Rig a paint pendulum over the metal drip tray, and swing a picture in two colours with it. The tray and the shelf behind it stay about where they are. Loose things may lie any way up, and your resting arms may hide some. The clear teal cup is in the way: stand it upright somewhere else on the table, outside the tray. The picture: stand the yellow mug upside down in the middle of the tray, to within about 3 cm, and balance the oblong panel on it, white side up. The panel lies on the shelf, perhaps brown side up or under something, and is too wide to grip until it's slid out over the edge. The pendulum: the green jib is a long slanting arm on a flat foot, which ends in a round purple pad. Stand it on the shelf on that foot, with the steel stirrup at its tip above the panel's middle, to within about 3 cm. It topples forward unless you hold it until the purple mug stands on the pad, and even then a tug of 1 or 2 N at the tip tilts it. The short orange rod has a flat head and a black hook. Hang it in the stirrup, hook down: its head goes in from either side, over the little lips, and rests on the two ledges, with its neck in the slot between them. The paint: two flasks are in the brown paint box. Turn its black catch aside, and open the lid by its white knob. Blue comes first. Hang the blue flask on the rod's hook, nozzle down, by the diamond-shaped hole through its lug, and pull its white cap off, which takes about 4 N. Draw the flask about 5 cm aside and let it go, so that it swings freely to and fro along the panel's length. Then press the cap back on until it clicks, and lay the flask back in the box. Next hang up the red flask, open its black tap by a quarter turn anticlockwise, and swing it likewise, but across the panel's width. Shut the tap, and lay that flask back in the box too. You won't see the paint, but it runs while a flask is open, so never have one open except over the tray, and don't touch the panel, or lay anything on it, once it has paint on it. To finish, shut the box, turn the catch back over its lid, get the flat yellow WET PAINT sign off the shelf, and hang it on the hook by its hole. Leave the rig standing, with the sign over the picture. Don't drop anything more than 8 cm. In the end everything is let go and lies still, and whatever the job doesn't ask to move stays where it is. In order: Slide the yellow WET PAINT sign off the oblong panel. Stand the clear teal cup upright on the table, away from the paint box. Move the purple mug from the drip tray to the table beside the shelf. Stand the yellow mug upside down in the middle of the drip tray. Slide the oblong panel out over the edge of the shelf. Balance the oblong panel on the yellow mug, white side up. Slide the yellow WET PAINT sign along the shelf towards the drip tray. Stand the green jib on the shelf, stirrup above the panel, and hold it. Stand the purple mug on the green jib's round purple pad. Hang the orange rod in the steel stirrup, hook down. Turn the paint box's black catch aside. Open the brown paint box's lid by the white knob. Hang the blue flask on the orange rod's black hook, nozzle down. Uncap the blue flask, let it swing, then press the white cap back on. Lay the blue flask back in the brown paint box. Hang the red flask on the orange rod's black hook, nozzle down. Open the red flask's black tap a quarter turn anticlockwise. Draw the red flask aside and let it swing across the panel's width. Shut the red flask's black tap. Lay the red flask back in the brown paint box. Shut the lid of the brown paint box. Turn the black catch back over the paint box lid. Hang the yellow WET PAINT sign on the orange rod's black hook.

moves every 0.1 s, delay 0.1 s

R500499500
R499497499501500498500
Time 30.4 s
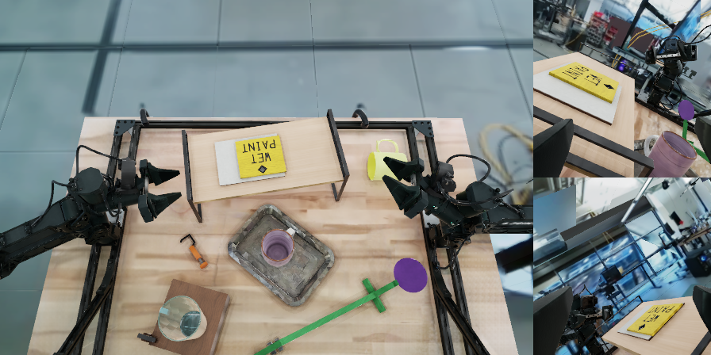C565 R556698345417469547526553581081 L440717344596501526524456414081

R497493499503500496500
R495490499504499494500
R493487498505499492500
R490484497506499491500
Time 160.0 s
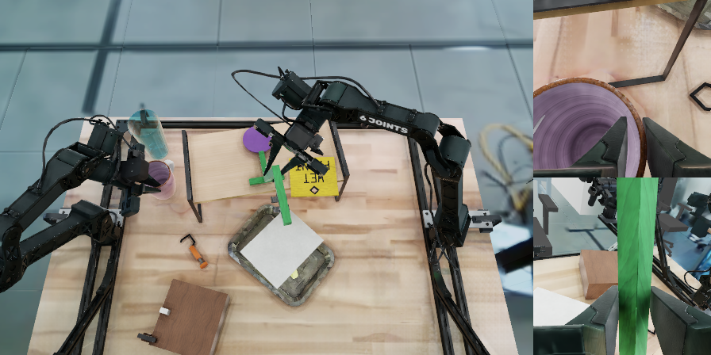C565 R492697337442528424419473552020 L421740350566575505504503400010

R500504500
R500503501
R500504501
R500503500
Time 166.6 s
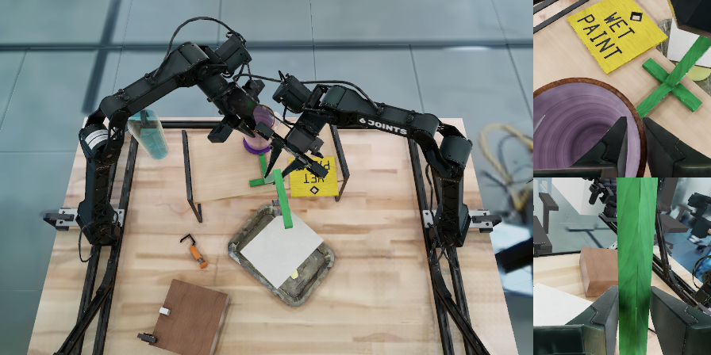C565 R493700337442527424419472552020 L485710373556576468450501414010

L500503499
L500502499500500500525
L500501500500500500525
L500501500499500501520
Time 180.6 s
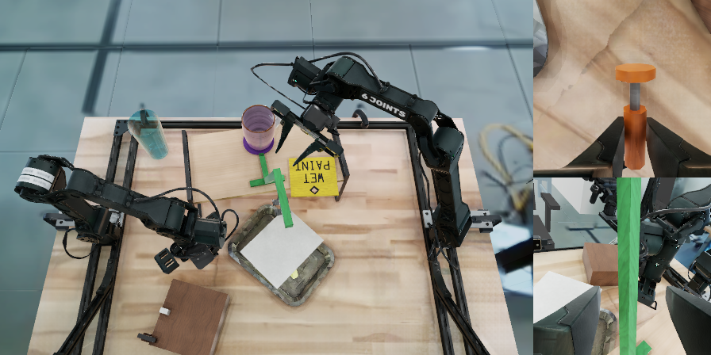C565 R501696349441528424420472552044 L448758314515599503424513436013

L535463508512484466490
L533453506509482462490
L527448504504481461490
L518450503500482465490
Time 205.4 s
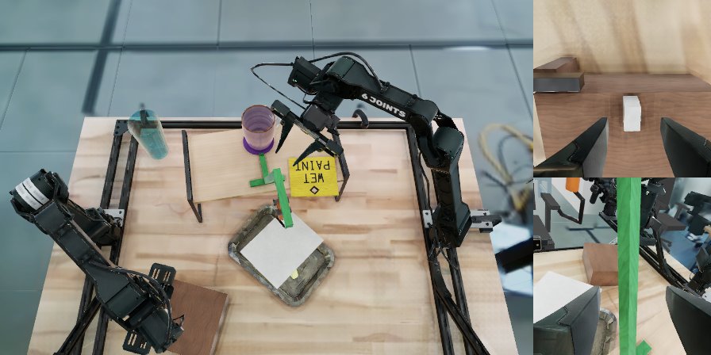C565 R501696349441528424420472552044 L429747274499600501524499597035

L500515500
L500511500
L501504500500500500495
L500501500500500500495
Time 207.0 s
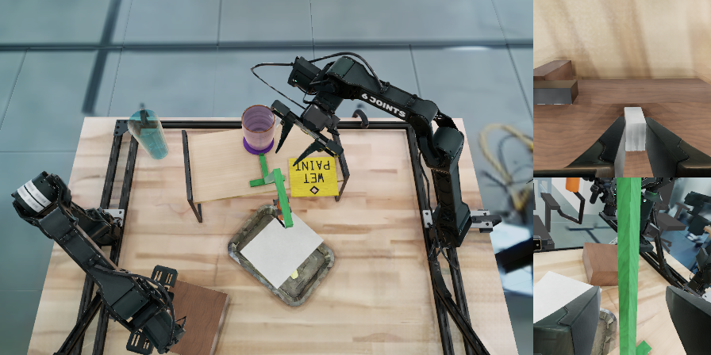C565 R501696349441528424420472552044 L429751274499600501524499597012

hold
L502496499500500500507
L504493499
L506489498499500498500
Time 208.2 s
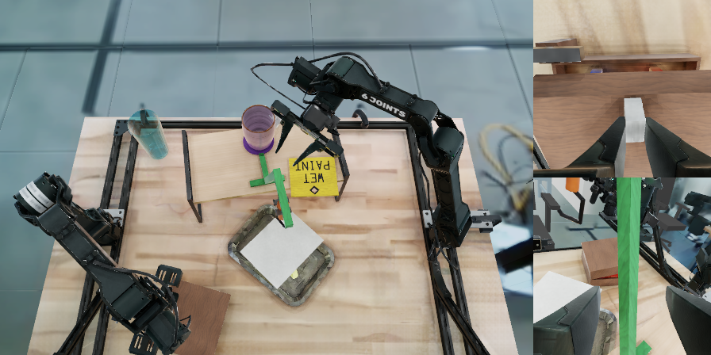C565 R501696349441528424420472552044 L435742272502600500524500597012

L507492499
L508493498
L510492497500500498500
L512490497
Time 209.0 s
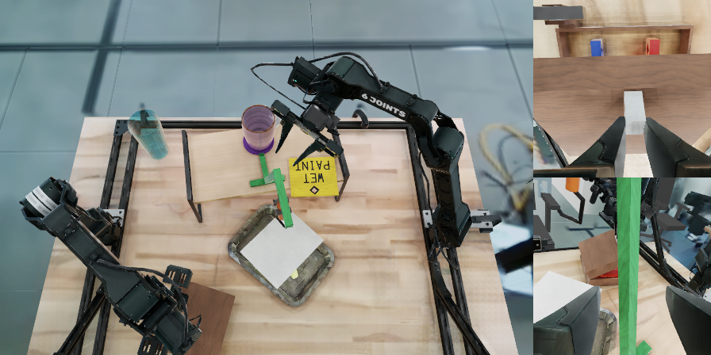C565 R501696349441528424420472552044 L442735270506600499524500597012

L511493498
L513492496500500498500
L514493496
L514493497500500498500
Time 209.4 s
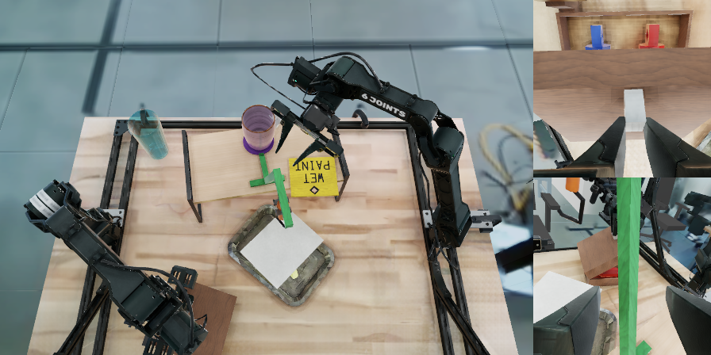C565 R501696349441528424420472552044 L447732269508600499524499597012

L510495498
L510496498499500498500
L513496497
L515496496
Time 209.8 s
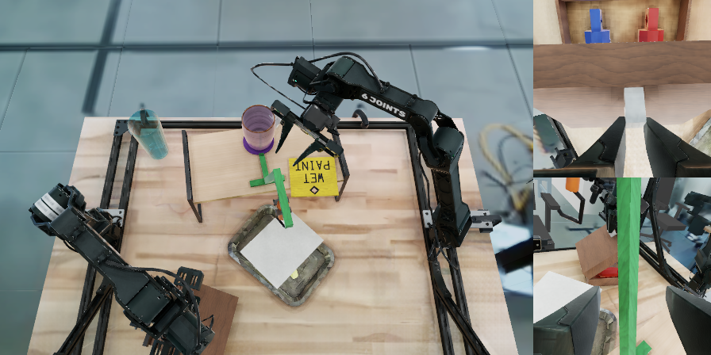C565 R501696349441528424420472552044 L451731268510600498524500597012

L515496496500500498500
L515496497
L510498498
L511499498499500499500
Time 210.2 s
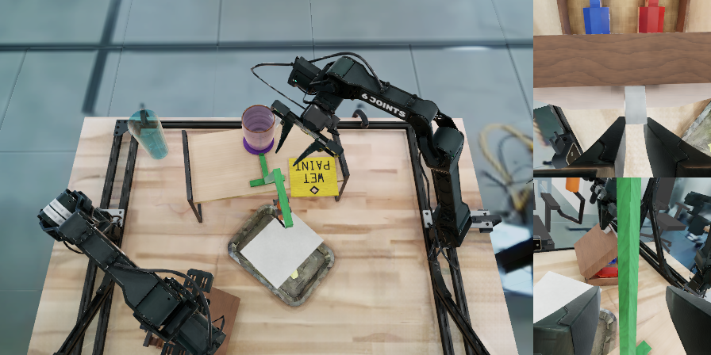C565 R501696349441528424420472552044 L457729266512599497524500597012

L513500497
L515499496500500498500
L515500496
L513501497500500499500
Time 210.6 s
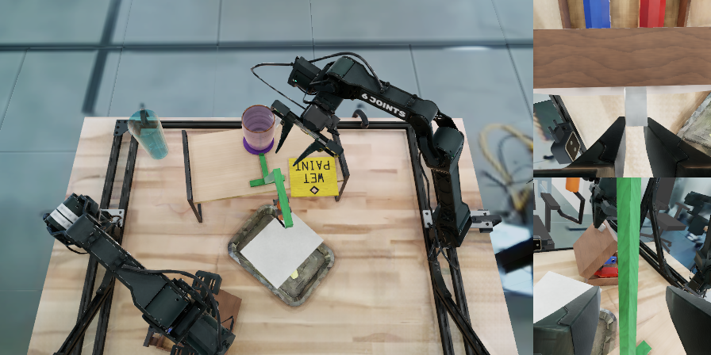C565 R501696349441528424420472552044 L462728265514599497524499597012

L513501497499500499500
L514501497500500498500
L515502496
L510502497
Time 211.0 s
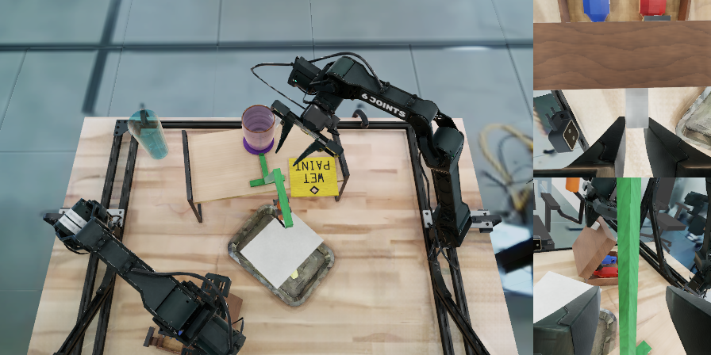C565 R501696349441528424420472552044 L468729264516599497524499597012

L509502498499500499500
L510503498
L508503498
L507502498
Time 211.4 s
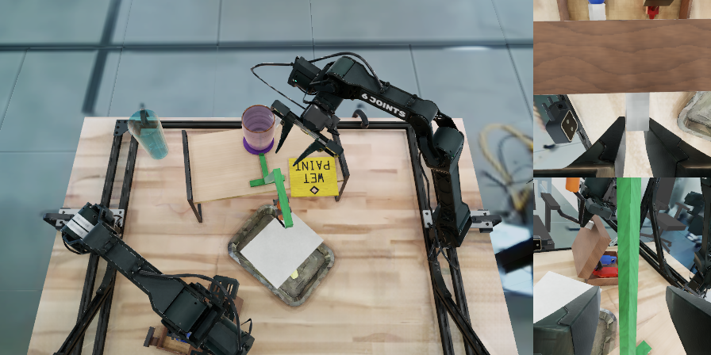C565 R501696349441528424420472552044 L471729263518598495524500597012

L507503498500500499500
L505503499
L502503500
L500502501
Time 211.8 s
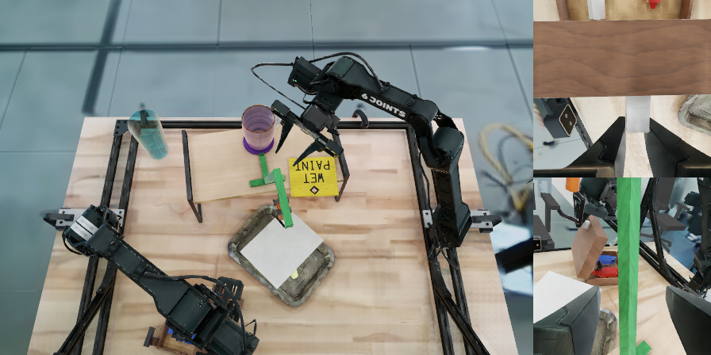C565 R501696349441528424420472552044 L473729262519598495524500597012

L499503500501500501524
L499503500501500501524
L500501500500500500516
hold
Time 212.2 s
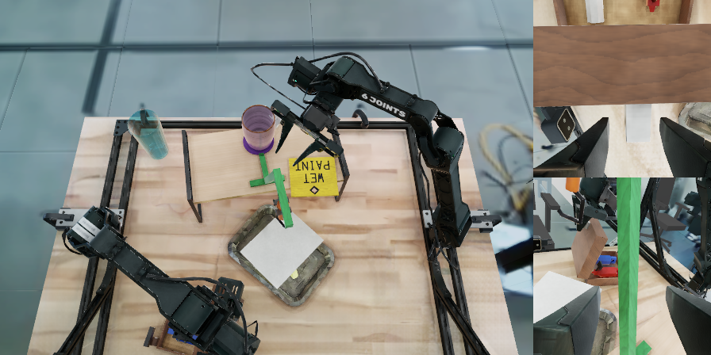C565 R501696349441528424420472552044 L473731262518598496524500597035

hold
hold
hold
L500497500
L499493501
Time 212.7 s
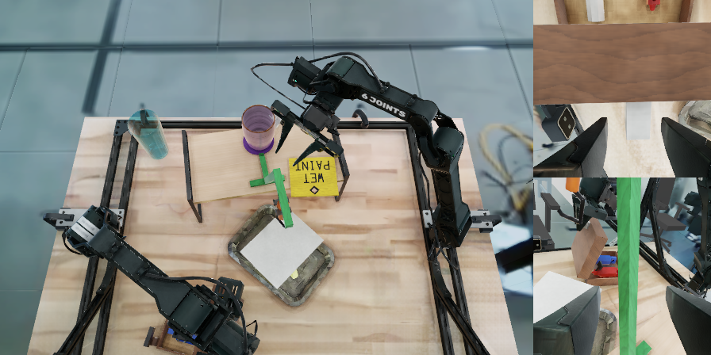C565 R501696349441528424420472552044 L473730262518598496524500597035

L498489501
L497487501
L496485501
L497486502
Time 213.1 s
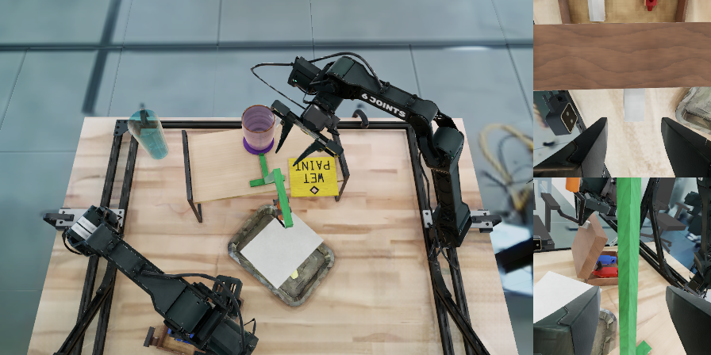C565 R501696349441528424420472552044 L472726263518598496524500597035

L498492500
L500498500
hold
hold
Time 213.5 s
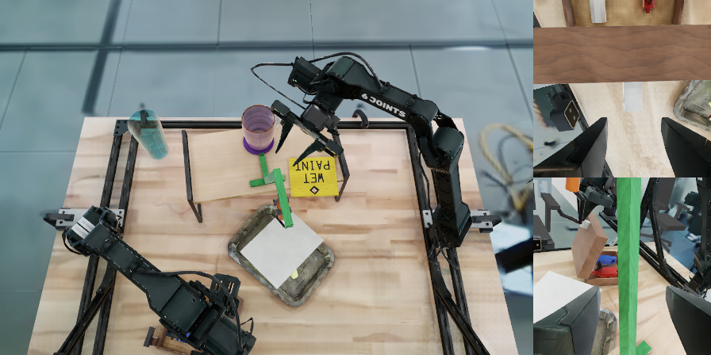C565 R501696349441528424420472552044 L472723263518598496524500597035

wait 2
L493498500
L476493501
L457489503500500501500
L446489506
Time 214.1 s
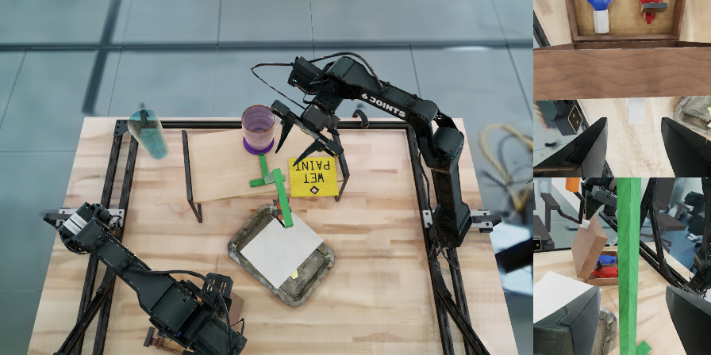C565 R501696349441528424420472552044 L466721263518598496524500597035

L450493509
L465497508
L486499504
L497500501
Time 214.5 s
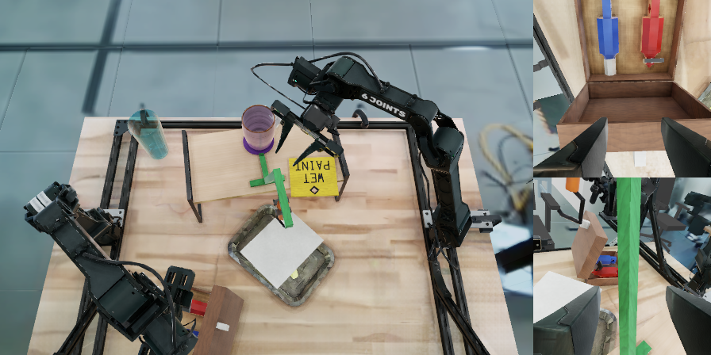C565 R501696349441528424420472552044 L449718265518598496524500597035

hold
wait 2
L500504499
L498517495
L495533490
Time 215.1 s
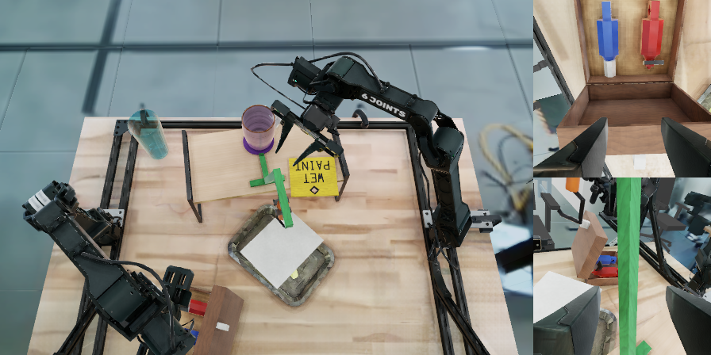C565 R501696349441528424420472552044 L449719265518598496524500597035

L491546488500499501500
L487553489
L484555493
L482551497
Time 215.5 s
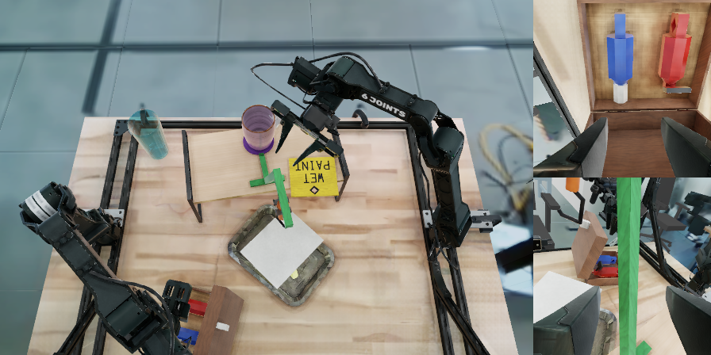C565 R501696349441528424420472552044 L443741261517598496523500597035

L483540500
L489525501
L496510501
hold
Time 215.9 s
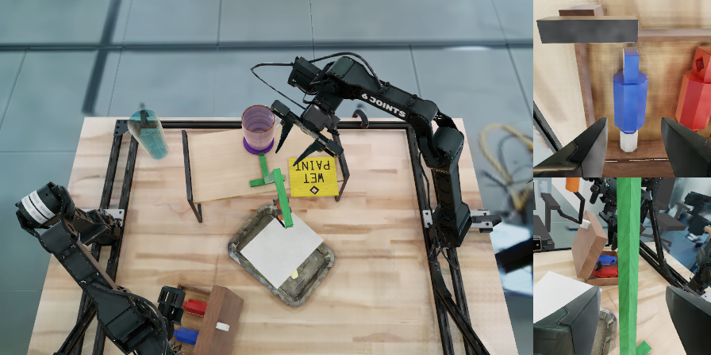C565 R501696349441528424420472552044 L438752262518598496523500597035

hold
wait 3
L500503500500499500510
L501507499500499500510
L502512500500500500506
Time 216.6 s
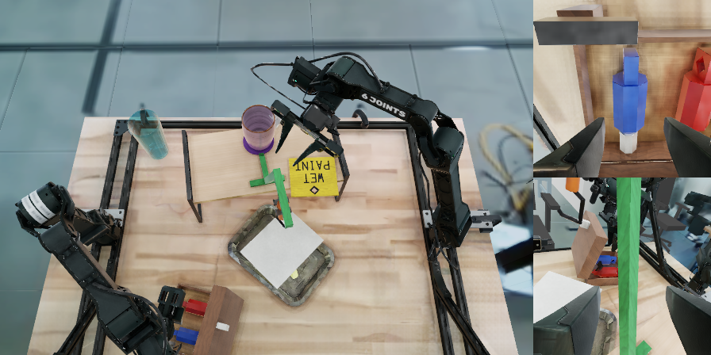C565 R501696349441528424420472552044 L439753262518598496522500597044

L503514500
L503513500
L502512499
L502514500
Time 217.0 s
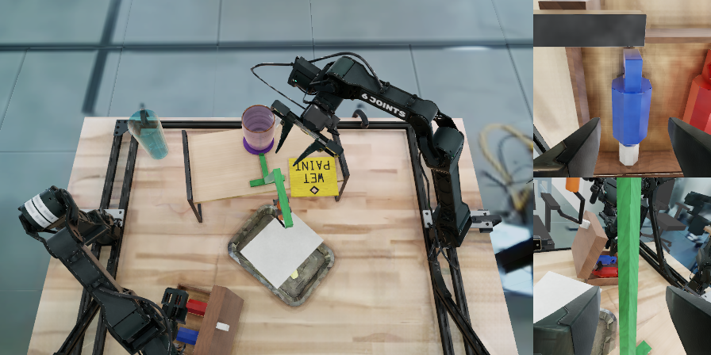C565 R501696349441528424420472552044 L440757261518598496523500597045

L503514500
L503514499
L503513499
L502513500
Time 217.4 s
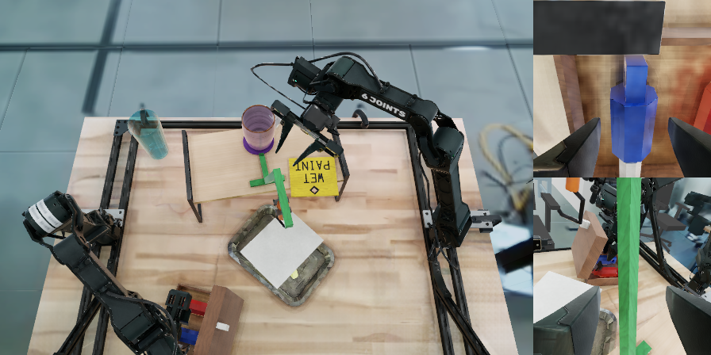C565 R501696349441528424420472552044 L441763261518598496522500597045

L502512500
L501507500500500500475
L500502500500500500475
L500500500500500500484
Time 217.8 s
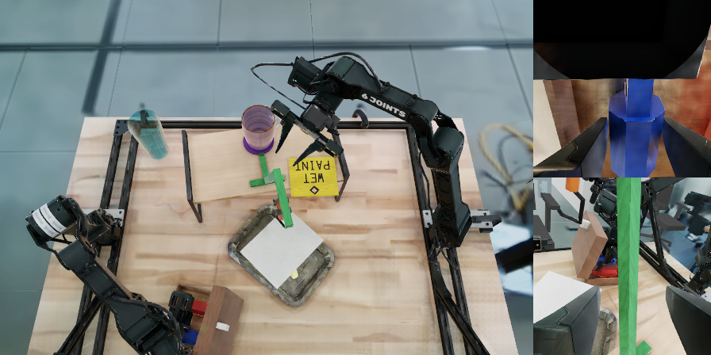C565 R501696349441528424420472552044 L441766261518598496522500597034

L500500500500500500489
L500500500500500500489
L500500500500500500489
L500497500
L500493500
L500489500
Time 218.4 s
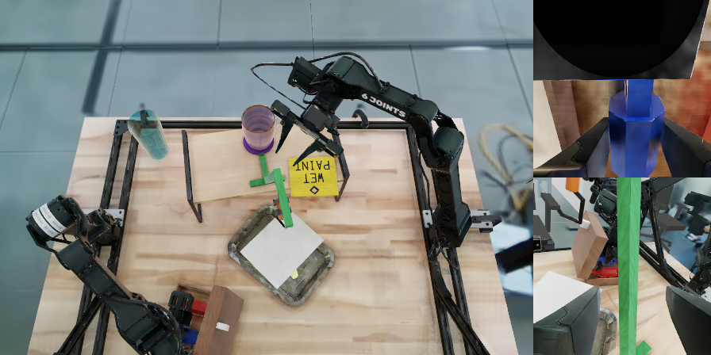C565 R501696349441528424420472552044 L441765261518598497522499597032

L500486500
L500485500
L500485500
L500485501
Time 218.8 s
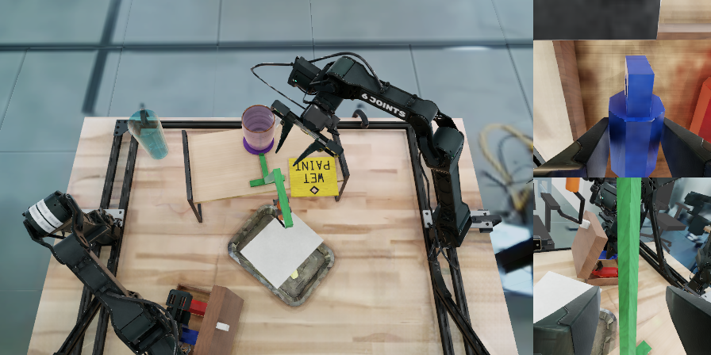C565 R501696349441528424420472552044 L441759261518598496522499597032

L500485501
L500485500
L500490500
L500496500
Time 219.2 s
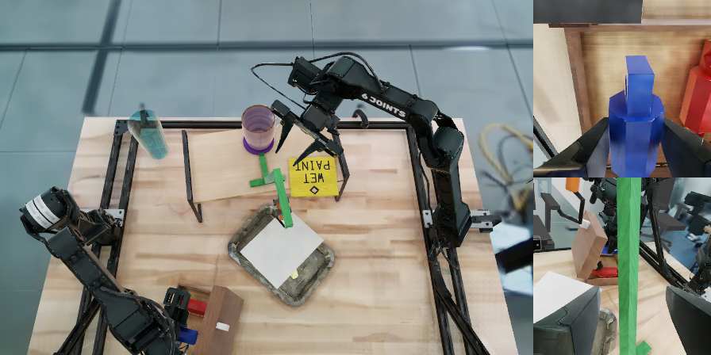C565 R501696349441528424420472552044 L441754261518598496523499597032

hold
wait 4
R502501498500502500500
R502502495499504501500
R503503491498507501500
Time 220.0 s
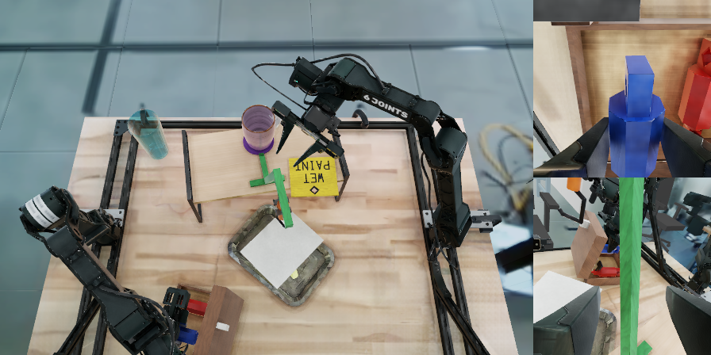C565 R502697348439527426421472554044 L441754261518598496522499597032

R505503488497509501500
R504502489498508502500
R504502490498509502500
R505501489498510502500
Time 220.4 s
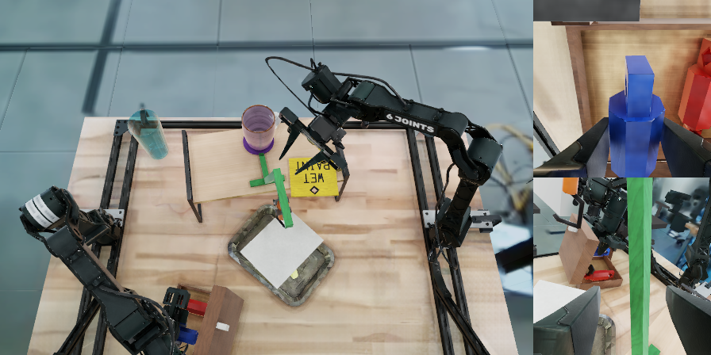C565 R504698343430524433429471564044 L441754261518598496522499597032

R506501487496511502500
R505501490497508502500
R505502490498508502500
R505501489498510502500
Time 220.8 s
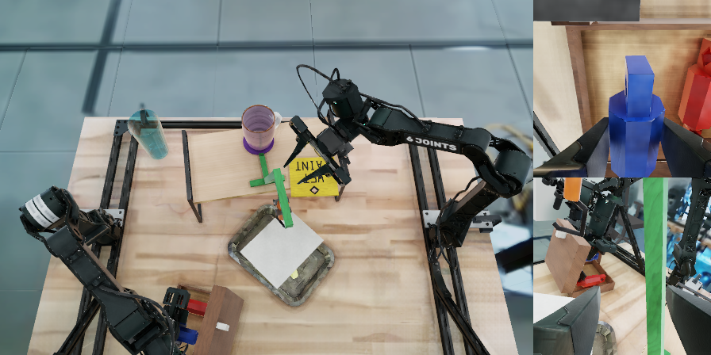C565 R506699339422520441438473573044 L441754261518598496522499597032

R505500487497511502500
R504500490497509502500
R505500490497508502496
R506500489497510502500
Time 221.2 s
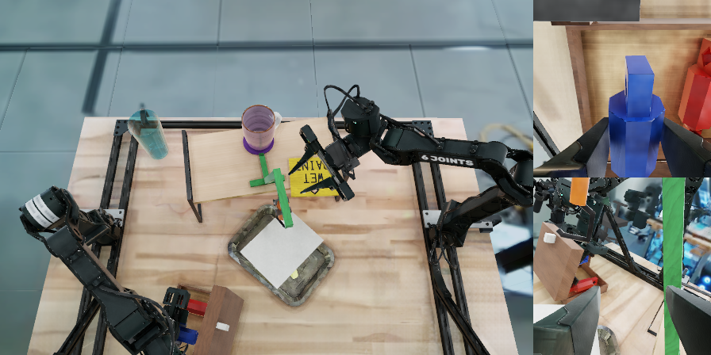C565 R507699334414516451449474582043 L441754261518598496522499597032

R506500488496511502500
R504500490497509502500
R504500490497508502500
R506500489497510502500
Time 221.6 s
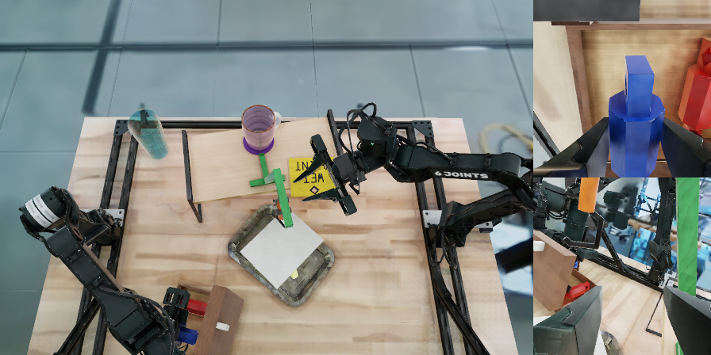C565 R509699330408513462460476589041 L441754261518598496522499597032

R506501488496511502500
R505501491497509501500
R505500491497509501500
R506500489497510502500
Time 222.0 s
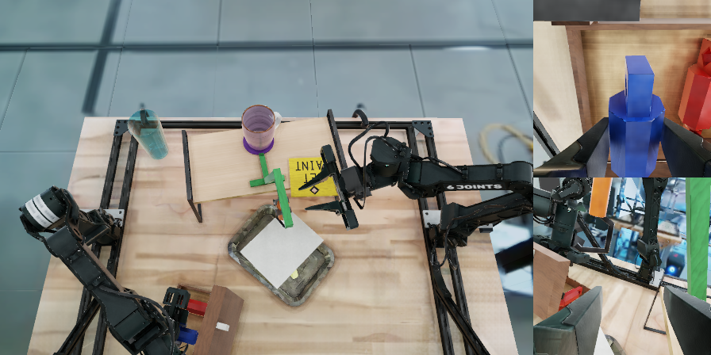C565 R511700325404510475473478594041 L441754261518598496522499597032

R506502488496511502500
R505501491497509502500
R505502491497509502500
R506502490497509502500
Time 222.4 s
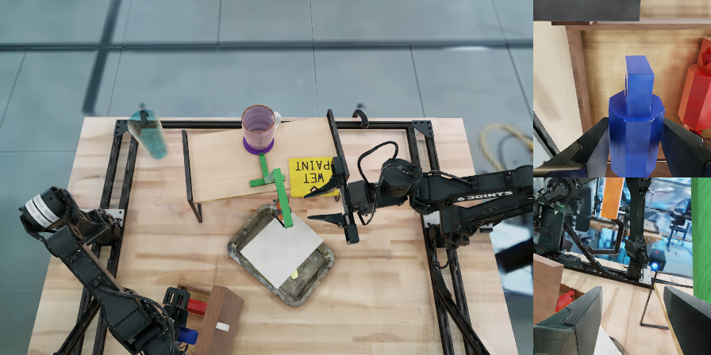C565 R513701321401507487486481597041 L441754261518598496522499597032

R506503488496511502500
R505502491496509501500
R505503491496509501500
R505504490497509502500
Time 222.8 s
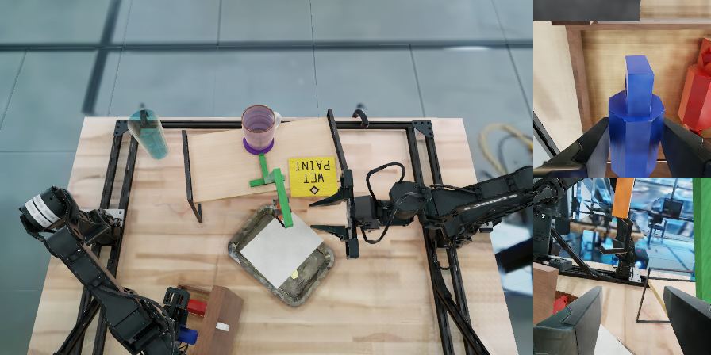C565 R515702316400505500499485599041 L441754261518598496522499597032

R506505489497511502500
R506505490497509501500
R505506491496509501500
R505507491496509501500
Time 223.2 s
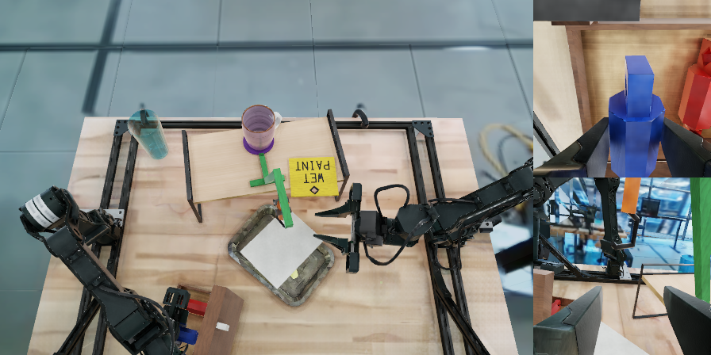C565 R517704312401503513512488599041 L441754261518598496522499597032

R506508489497509501500
R506508490497510501500
R503504494498506501500
R503504495498505501500
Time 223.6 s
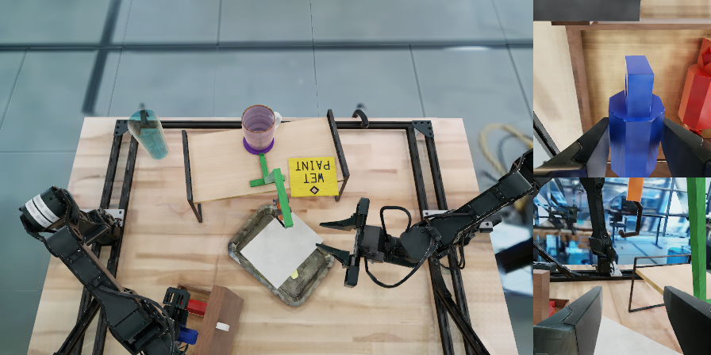C565 R519706308403502525525492596041 L441754261518598496522499597032

R503506493498506501500
R504507492498507501500
R504506493498507501500
R503505493498506501500
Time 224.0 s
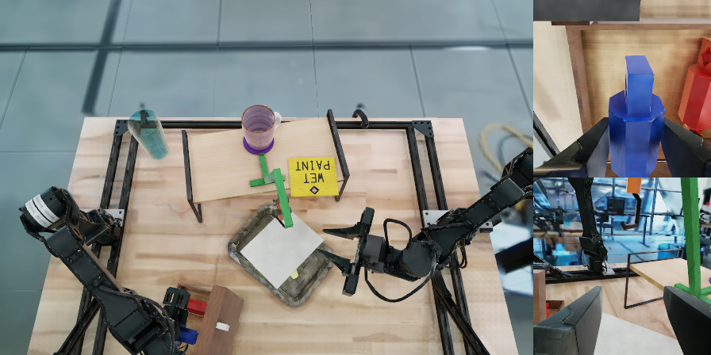C565 R520708306405501532531494595041 L441754261518598496522499597032

R503505494498505501500
R502503497498503501500
R502502497499503501500
R501503497499503501500
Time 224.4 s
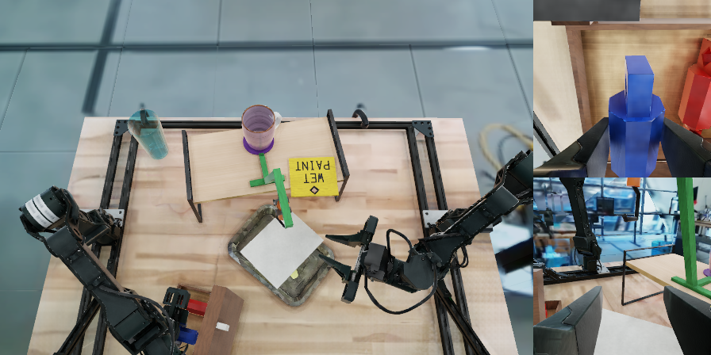C565 R521710303407500537537496593041 L441754261518598496522499597032

R502504496499503500500
R502503497498503500500
R502503497499503501500
R501503497499503501500
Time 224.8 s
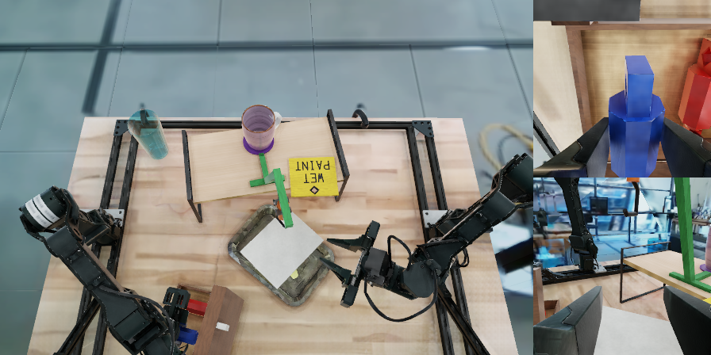C565 R522712302409500541541498591041 L441754261518598496522499597032

R501503497
R501503498499502500500
R501503498499503500500
R501503498
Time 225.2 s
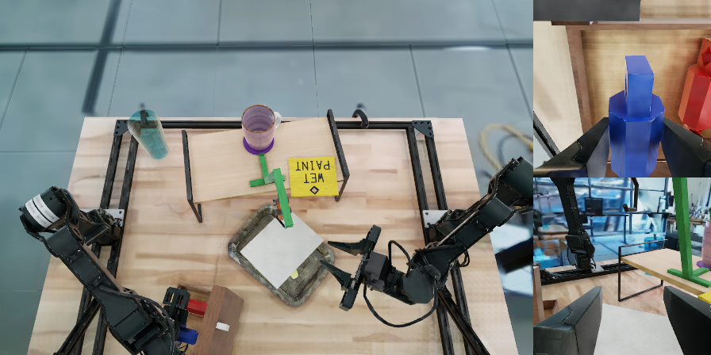C565 R523713301410500544544498590041 L441754261518598496522499597032

R501502497500502500500
R502503498500502500500
R502502498499503501500
R501503497
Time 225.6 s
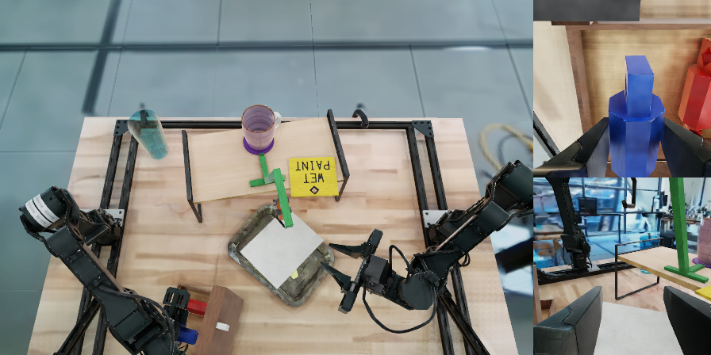C565 R523714300411500546546498589041 L441754261518598496522499597032

R501502497499502500500
R501502498
hold
hold
